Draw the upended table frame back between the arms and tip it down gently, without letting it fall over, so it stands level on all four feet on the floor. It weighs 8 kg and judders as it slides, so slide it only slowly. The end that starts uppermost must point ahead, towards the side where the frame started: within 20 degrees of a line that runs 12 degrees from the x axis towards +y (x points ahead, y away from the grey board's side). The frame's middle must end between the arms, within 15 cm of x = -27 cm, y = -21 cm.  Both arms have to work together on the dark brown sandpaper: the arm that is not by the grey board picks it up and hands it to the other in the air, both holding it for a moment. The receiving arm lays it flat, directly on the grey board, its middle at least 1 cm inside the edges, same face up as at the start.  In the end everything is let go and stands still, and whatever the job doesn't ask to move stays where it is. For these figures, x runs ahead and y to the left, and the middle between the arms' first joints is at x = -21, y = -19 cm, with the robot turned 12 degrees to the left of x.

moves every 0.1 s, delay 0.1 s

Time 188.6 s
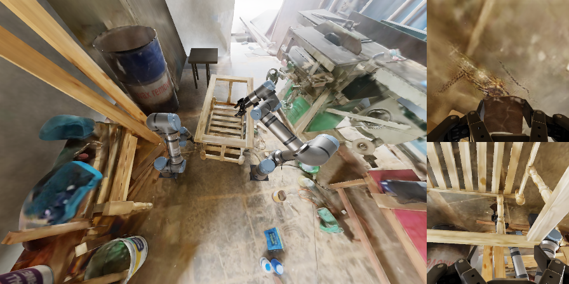C561 R540687421439579501497499400087 L435827433518597514441499581062

L493474505501503501490
L493474505
L493474505500503501490
L494475505
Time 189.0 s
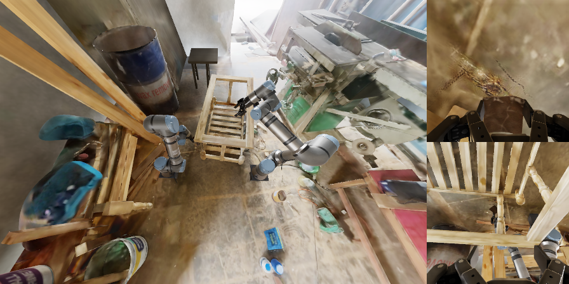C561 R540687421439579501497499400087 L434821434518597514443499582062

L494475505500503501490
L494474504501503501490
L494474504501503501490
L494474504501503501490
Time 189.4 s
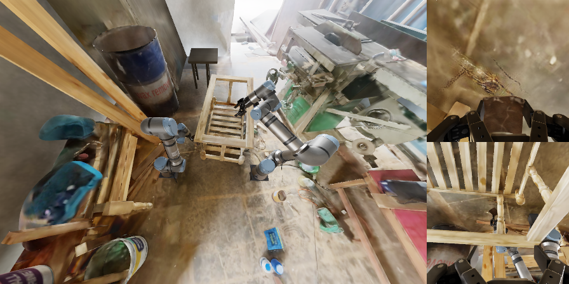C561 R540687421439579501497499400087 L433815435518598513445498584062

L494474504
L494474504500502501490
L494474504500502502490
L494474503500503502490
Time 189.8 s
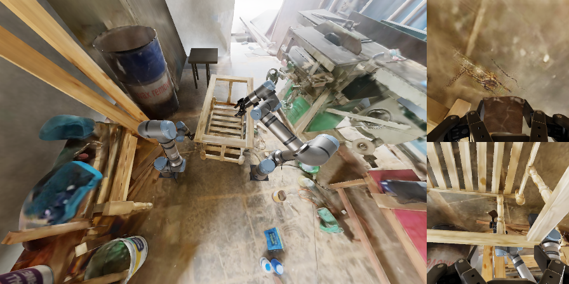C561 R540687421439579501497499400087 L431809436517598513447498585062

L494474503501503501490
L494474503501503501490
L494474503
L495474503501503501490
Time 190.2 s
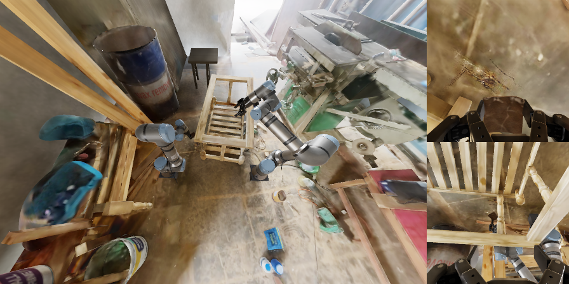C561 R540687421439579501497499400087 L430803437516598513449497586062

L495474503
L495474502
L495473502500503501490
L495474502
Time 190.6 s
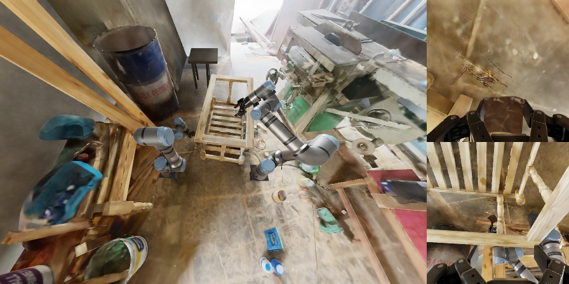C561 R540687421439579501497499400087 L429798437516598513451497587062

L495473502
L496474502500503501490
L496474503
L496474503
